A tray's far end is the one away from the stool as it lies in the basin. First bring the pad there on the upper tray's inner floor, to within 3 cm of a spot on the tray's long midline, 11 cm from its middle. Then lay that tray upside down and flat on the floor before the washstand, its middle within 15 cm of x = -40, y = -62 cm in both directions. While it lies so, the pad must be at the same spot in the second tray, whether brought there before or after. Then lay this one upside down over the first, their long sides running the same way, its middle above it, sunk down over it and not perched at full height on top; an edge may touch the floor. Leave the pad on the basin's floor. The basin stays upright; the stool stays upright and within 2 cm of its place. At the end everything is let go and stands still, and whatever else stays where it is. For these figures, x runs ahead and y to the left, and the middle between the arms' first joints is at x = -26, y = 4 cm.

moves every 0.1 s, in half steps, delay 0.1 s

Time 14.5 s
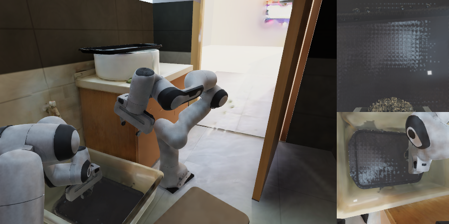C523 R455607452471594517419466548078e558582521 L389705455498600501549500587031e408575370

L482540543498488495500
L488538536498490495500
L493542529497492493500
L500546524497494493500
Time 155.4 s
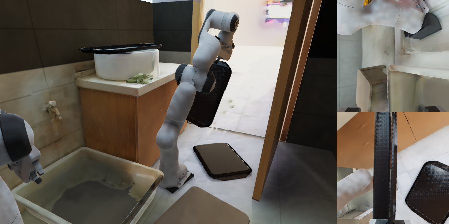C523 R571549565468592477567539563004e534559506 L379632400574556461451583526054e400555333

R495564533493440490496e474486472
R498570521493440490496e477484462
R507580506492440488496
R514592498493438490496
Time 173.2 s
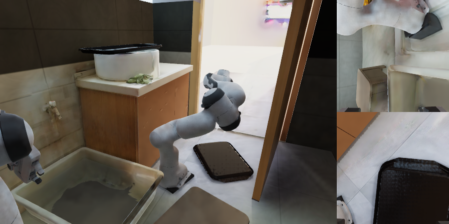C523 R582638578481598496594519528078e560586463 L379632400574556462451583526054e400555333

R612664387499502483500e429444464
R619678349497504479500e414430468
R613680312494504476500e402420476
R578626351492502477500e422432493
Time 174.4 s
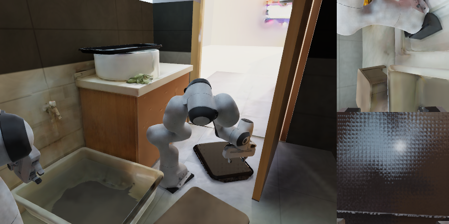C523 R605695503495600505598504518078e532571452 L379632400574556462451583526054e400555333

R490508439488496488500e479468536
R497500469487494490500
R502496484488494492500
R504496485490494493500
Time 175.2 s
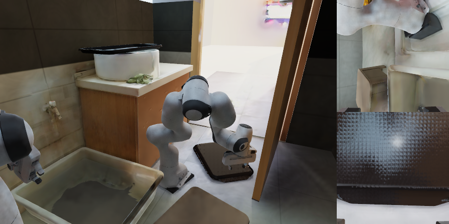C523 R604696496499600502598501520078e528567454 L379632400574556462451583526054e400555333

R499500494
hold
hold
hold
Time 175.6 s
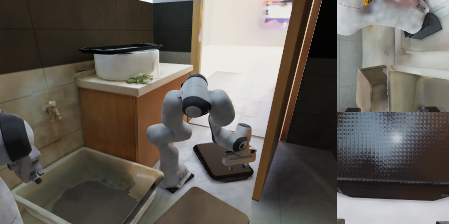C523 R604695495500600499598500521078e528566456 L379632400574556462451583526054e400555333

hold
hold
hold
hold
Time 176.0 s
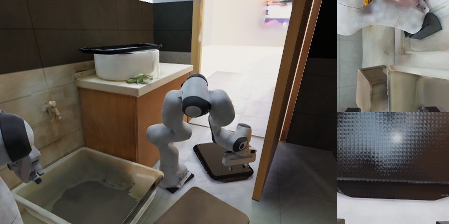C523 R604695495500600499598500520078e528566457 L379632400574556462451583526054e400555333

hold
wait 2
R502532504
R502562504
R502562504
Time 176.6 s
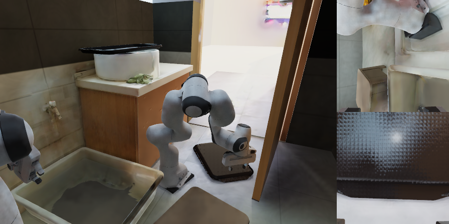C523 R604698495501600498598499520078e530567456 L379632400574556462451583526054e400555333

R503574507
R512576508
R517564503
R519558504
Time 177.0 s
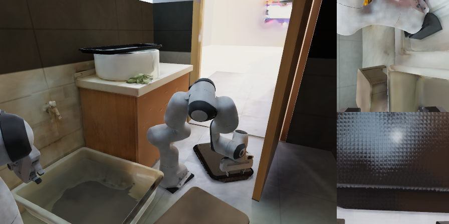C523 R601709495500600498598500520078e537572454 L379632400574556462451583526054e400555333

R521550504
R521534508
R519522513
R519510518
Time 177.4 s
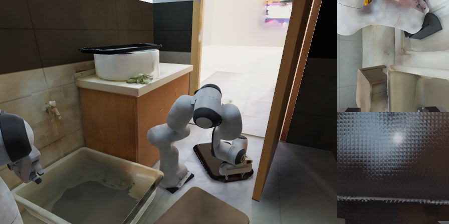C523 R601715497499600500598501520078e542577452 L379632400574556462451583526054e400555333

R517504519
R516500517
R514500518
R513500518
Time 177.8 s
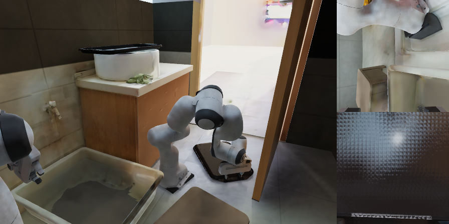C523 R601715499499600500598501520078e544578452 L379632400574556462451583526054e400555333

R511502524
R510502522
R509502525
R505502526
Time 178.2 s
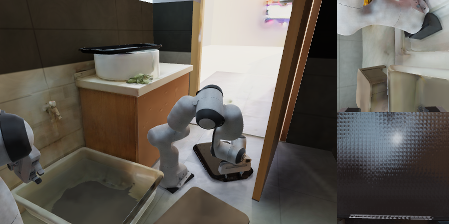C523 R602715501500600500598500520078e544578453 L379632400574556462451583526054e400555333

R506502524
R504504520
R505504515
R506504513
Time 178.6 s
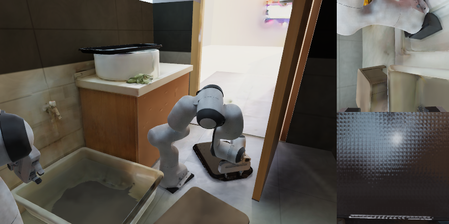C523 R602715502500600500598500520078e545578454 L379632400574556462451583526054e400555333

R506504513
R505504511
R505504511
R505504511
R505504511
R504504509
R505504506
R505504506
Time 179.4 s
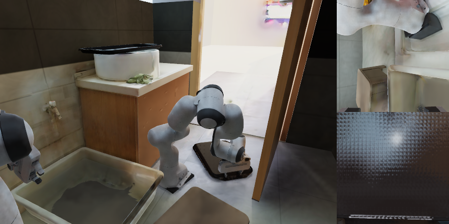C523 R602715503500600500598500520078e545578454 L379632400574556462451583526054e400555333

R504504505
R504504505
R503504503
R503504503
R503504503
R503504503
R503504503
R503504503
R503504503
R505504502
R503504507
R502504514
R500504515
R501504513
R500504509
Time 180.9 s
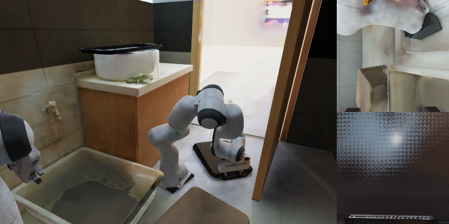C523 R602715505500600500598500520078e546578454 L379632400574556462451583526054e400555333

R500504504
R501504502
R501504502
R501504502
R501504502
R501504502
R501504502
R501504502
R501504502
R501504502
R501504502
R502474499
R502442495
R499406503
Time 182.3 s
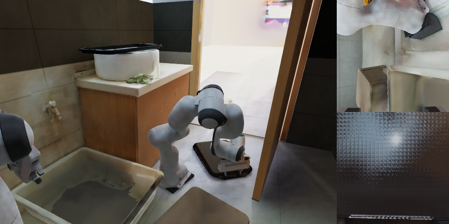C523 R603713506501600501598499520078e544577454 L379632400574556462451583526054e400555333

R493380503
R477394517494498501500
R460420529487496501500
R450454535486496502500
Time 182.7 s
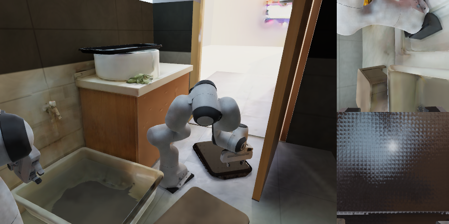C523 R606698514502600506598497519078e538572455 L379632400574556462451583526054e400555333

R449470549485498505500
R454478553487500506500
R459480551487502506500
R463482556488502503500
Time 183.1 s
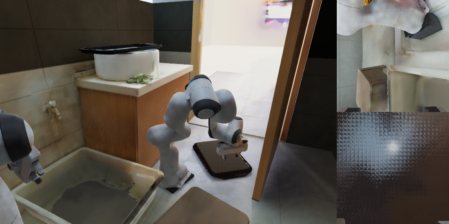C523 R601693526501600505598498520078e537568461 L379632400574556462451583526054e400555333

R464482557488502503500
R466484552487500501500
R468482556486500502500
R471480559486502502500
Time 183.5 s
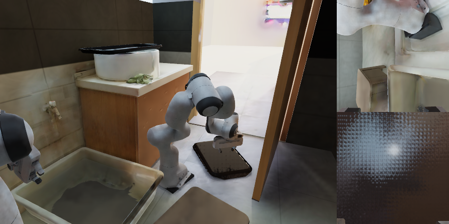C523 R597691538501600506598498521078e539567465 L379632400574556462451583526054e400555333

R476480554486502502500
R481478556487502499500
R485478559487502499500
R485478555487502499500
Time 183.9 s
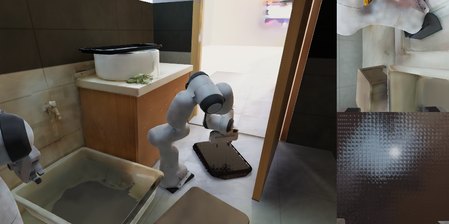C523 R593688551500600506598499520078e542566471 L379632400574556462451583526054e400555333

R485478559487502499500
R484476562487502499500
R487478558487502499500
R487478560488500499500
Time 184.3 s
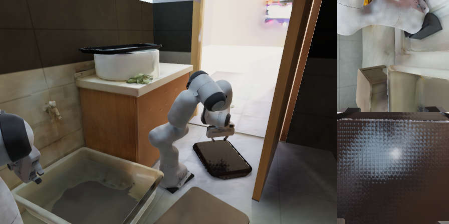C523 R590685564499600505598500520078e544566477 L379632400574556462451583526054e400555333

R489478564488500499500
R491480559488502499500
R490480561488502499500
R490480561491502500500
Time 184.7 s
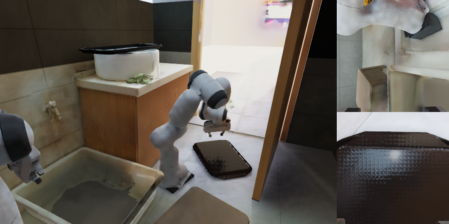C523 R587681578500600503598499521078e547567485 L379632400574556462451583526054e400555333

R492480556491502500500
R495484537494502501500
R498486529494502501500
R498488521495502502500
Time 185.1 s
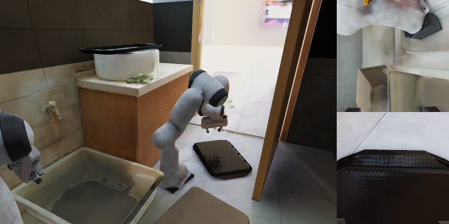C523 R585679586501600503598498521078e548567490 L379632400574556462451583526054e400555333

R499490518495502502500
R498490516495502502500
R497492512495502504500
R498492510495502504500
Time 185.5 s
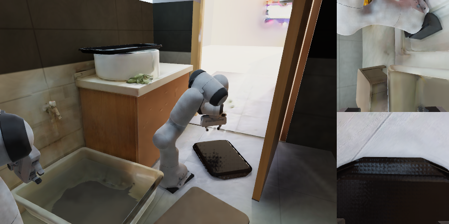C523 R585678590502600502598498520078e549567493 L379632400574556462451583526054e400555333

R498494510495500504500
R500494509495500504500
R498494510495500504500
R500496504496502506500
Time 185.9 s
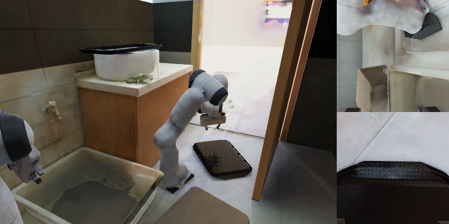C523 R584677592502600501598497521078e549567494 L379632400574556462451583526054e400555333

R499496498496502506500
R501498493496502506500
R500498491
R500498491
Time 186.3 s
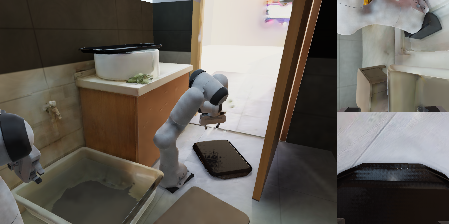C523 R584677593502600501598498520078e550568495 L379632400574556462451583526054e400555333

R501496493
R501496493
R502496495
R503498497
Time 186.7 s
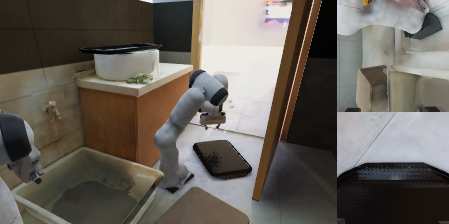C523 R584677593499600500598501519078e550568495 L379632400574556462451583526054e400555333

R503498497
hold
hold
hold
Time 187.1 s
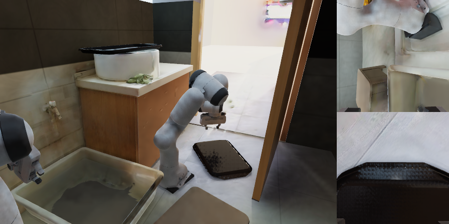C523 R584677593499600500598501520078e550568495 L379632400574556462451583526054e400555333

hold
hold
hold
hold
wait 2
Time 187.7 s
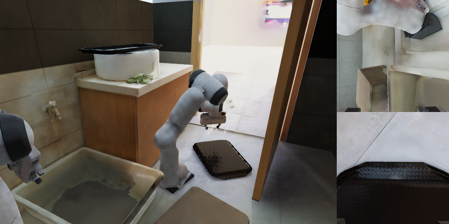C523 R585677592500600500598500520078e549567495 L379632400574556462451583526054e400555333

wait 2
R497502499
R497502499
R496502502500496500500e502502499
R496504506498486501500e512508501
R495504513495472502500e522518505
